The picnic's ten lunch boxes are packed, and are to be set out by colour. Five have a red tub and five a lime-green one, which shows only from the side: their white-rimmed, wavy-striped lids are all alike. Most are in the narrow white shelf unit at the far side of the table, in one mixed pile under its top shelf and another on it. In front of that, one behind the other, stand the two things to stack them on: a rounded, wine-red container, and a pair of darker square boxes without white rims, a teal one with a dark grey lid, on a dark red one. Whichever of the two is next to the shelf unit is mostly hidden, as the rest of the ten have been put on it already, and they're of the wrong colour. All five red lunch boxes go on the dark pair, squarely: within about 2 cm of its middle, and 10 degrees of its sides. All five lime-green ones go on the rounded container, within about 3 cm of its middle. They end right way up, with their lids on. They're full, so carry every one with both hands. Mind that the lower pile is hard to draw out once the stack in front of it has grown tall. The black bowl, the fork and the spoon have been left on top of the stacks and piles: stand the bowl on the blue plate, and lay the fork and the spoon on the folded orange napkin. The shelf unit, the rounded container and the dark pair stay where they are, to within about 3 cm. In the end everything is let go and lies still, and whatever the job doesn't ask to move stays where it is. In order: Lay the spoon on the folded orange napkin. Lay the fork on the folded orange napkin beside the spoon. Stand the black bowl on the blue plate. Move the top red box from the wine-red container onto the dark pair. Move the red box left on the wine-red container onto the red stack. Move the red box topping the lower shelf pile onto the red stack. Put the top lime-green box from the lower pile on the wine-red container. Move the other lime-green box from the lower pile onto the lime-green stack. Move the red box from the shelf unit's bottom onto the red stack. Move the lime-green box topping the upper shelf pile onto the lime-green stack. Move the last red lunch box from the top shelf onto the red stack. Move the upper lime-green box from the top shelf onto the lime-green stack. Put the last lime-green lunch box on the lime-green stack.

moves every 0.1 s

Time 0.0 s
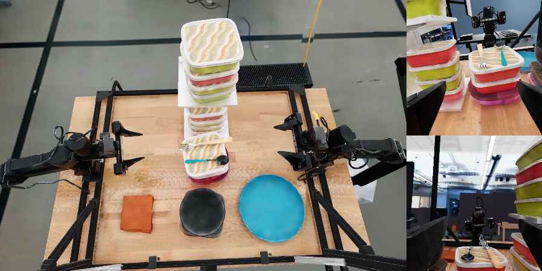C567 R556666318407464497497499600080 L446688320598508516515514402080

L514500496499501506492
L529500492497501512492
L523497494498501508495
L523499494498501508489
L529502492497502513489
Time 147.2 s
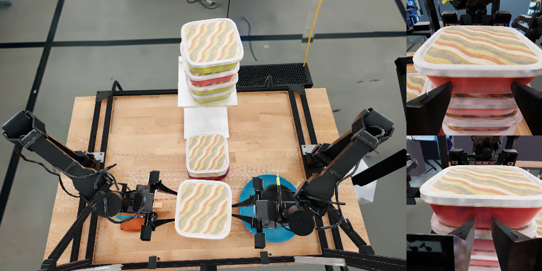C567 R519674265404526506505497600018 L481672266596527495494502400065

R513490500 L486491501
R524482498 L476483502
R526480502 L475481507
R522483508 L480484511
R513491513 L489492513
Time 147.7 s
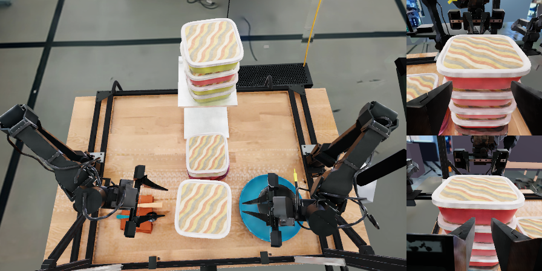C567 R528666267404526507506497600018 L472664269596527495495502400065

R506497515 L496497513
R503499516 L499500513500499501500
R503499515500499500500 L499500513
R503499514 L499499513
R503499511 L500499510
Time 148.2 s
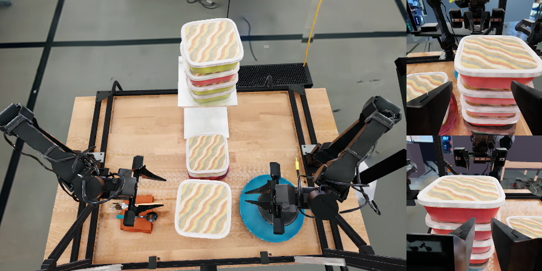C567 R530665274404526506506497600018 L471663276596527496496502400065

R502499512 L500500510501499500500
R502500513500499500500 L500500512
R502501515 L501501513
R502500515500498500500 L501500513
R502500515 L501501513500499500500
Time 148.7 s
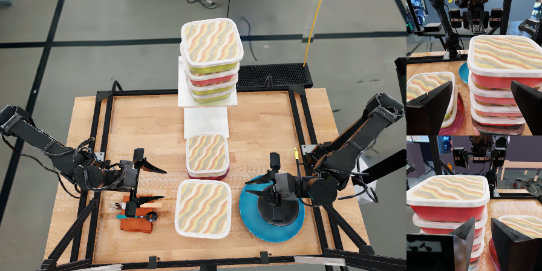C567 R530665281404526505504497600018 L471663282596527498497502400065

R502500515 L501500513
R501501515 L501501513
R501500513 L501501510
R502500513500499500500 L501500510500499500500
R502500513 L500500512
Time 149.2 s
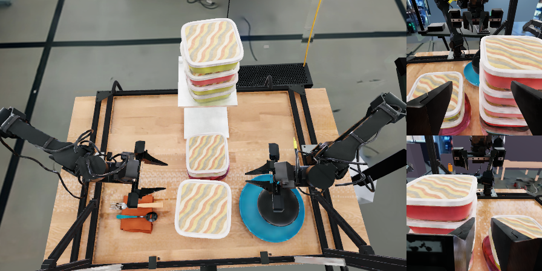C567 R531665288404526504504498600018 L472663288596527499499502400065

R502500515 L500500513
R502500514500498500500 L501501513
R502501516 L501501512500499501500
R501500515 L501500513
R501500514 L501500513
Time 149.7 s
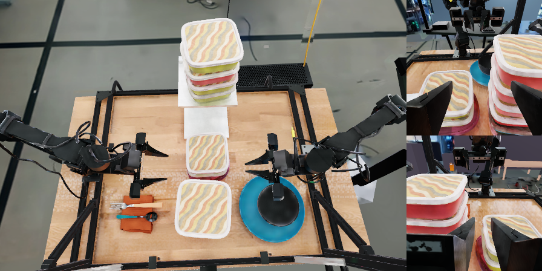C567 R531665296404527502502498600018 L472663295596528501501501400065

R502500512500499500500 L501500511
R502500512 L501500510500499499500
R502500514 L501500511
R502500516500499500500 L500500513
R502500514 L501500513
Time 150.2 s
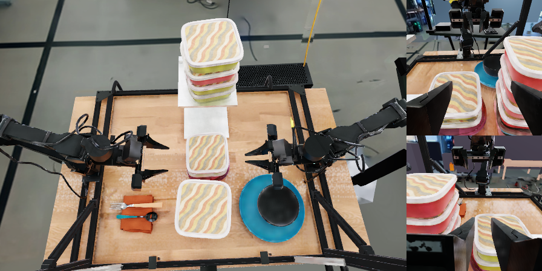C567 R532665303404527501501499600018 L473663301596527502502501400065

R502500514 L501500512500499501500
R502499514500499500500 L501500512
R502500515 L501499512
R501500512500498500500 L501500511
R501498512 L501498510500499500500
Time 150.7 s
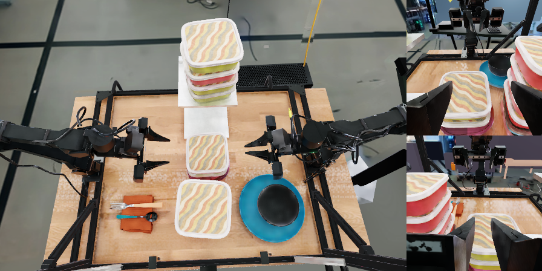C567 R532665310404527499499499600018 L473663307596528503503500400065

R502496513 L500496511
R502495514 L501494512
R502495514500499500500 L501494512
R502494513 L501494512500499500500
R502494513 L501495512
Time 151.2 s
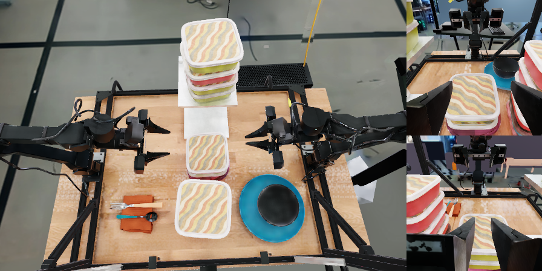C567 R532663317404528498498500600018 L473660313596528505505500400065

R501494513500499501500 L502496512
R501495511 L501497509
R503485525500498500500 L502485521500499500500
R504473539500497500500 L504473534500498500500
R505466545500496501500 L504466541500497499500
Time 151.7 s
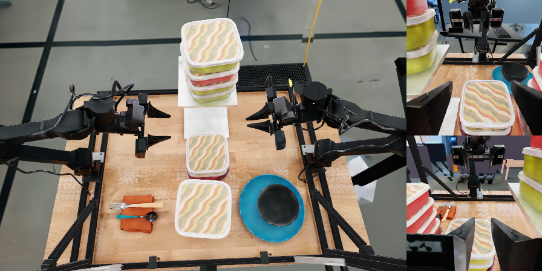C567 R533655330404527495495502600018 L474652325596528507508499400065

R505467544500496500500 L504467539
R505467545 L504468539500498500500
R505467545500497500500 L504468540500497500500
R504468546500497501500 L505467540
R505468546500497501500 L505467541500497500500
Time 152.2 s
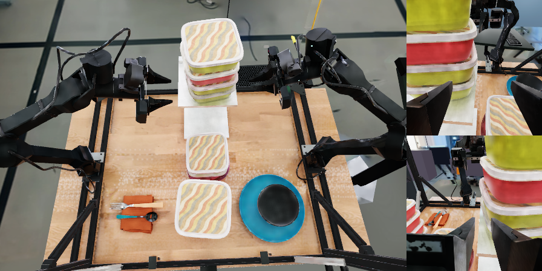C567 R534638354404526490491503600018 L476636346596527511512498401065

R505467545500497500500 L504467540
R505467546500497500500 L504467540500497500500
R504472540 L504472534
R503476534500498500500 L504476529500498500500
R501487518 L502487516
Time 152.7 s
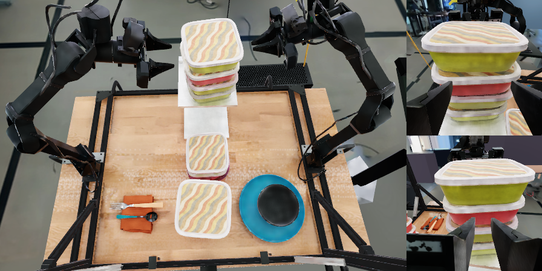C567 R535625374404525486487504599018 L477622363595527515517498401065

R501495505 L500496505
hold
hold
hold
R494500500 L505500500
R488500499 L509500500
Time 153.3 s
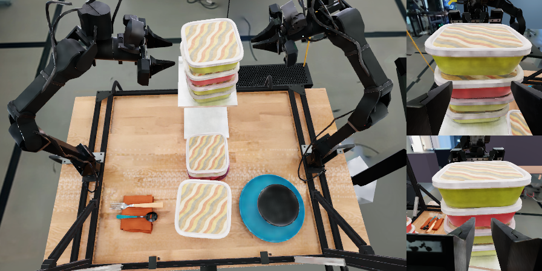C567 R534624375404525486486504599018 L479622364595527515516498401065

R485500499500499500500 L511500502
R486500499 L510499502
R491500499 L506500502
R492500499 L506500501
R491499499 L506499501500499500500
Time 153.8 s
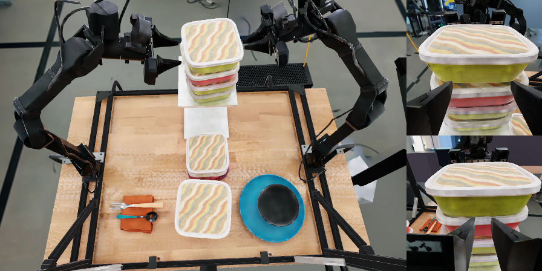C567 R528624374404525485485504599018 L483622364595527515516498401065

R490500499 L507500502
R491499499500499500500 L506499502
R492500499 L506499501
R493500499 L506499501500499500500
R494500500 L504499501
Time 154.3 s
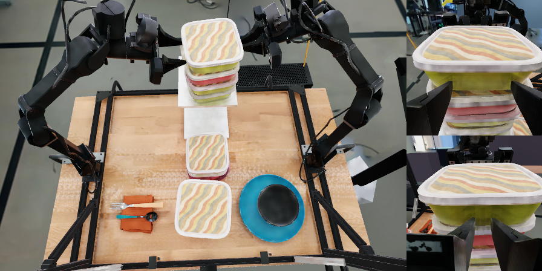C567 R524624373405526484484504599018 L486621365595528516517499402065

R495500500 L503501501
R496501499 L504503501
R497502499 L504504501
R497502499 L504504500
R497495499 L504496500
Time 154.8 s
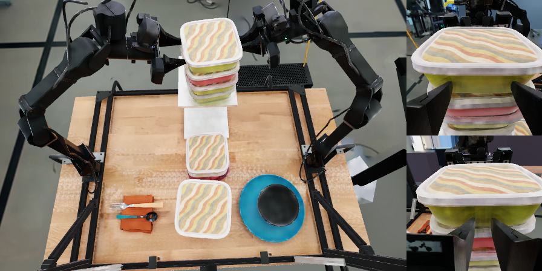C567 R523624373404526485486504599018 L486621365595527517518499402065

R498486499 L503487500
R498489498 L503490499
R497497498 L503499500
R497501499 L503503500
R498501499 L503503500
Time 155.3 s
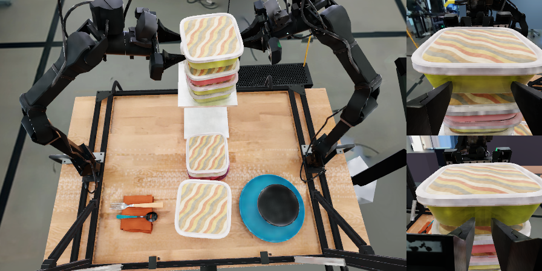C567 R523621374404526486486504599018 L486618366595527518519499402065

R498502498 L503503500
R498501498 L503503499
R497501499 L503503500
R497501499 L503504501
R498501498 L503503500
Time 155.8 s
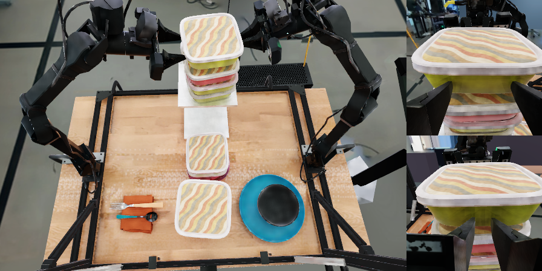C567 R523621374404526486486504599018 L486618366595527518519499402065

R498501498 L503503499
R498501498 L503503500
R498500498 L503503500
R497500499 L503503500
R497501493 L503503494
R497500486 L502503489
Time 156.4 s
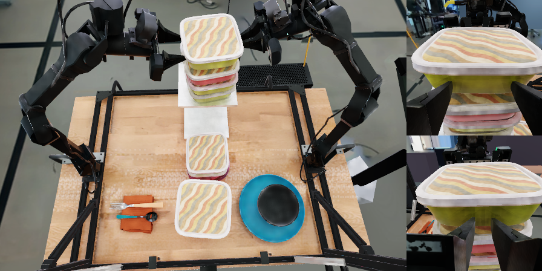C567 R523621373405526486486504599018 L486618365595527518519499402065

R497500483500500500500 L502504485499502501500
R497500483 L502504486
R497501483500500500500 L502504486
R497501490 L503504492
R497501490 L503504492500502500500
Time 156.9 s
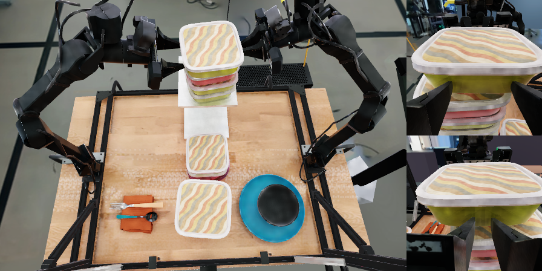C567 R523621366404526487487503599018 L486617358595527516517499401065

R497500487499501500500 L502504490
R497500483 L502504486
R497501483 L503505486499502501500
R497502484500500500500 L503504487
R497501485 L503505487
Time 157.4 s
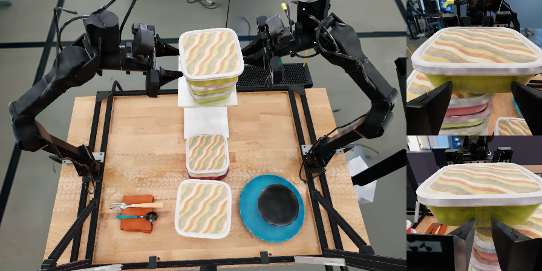C567 R523620359404526488489503599018 L486617352595527514515500401065

R497501484500501500500 L502505486
R497501488 L502504490499501501500
R497501488 L502505491499502501500
R497501487 L502504489
R496502484500501499500 L503505487
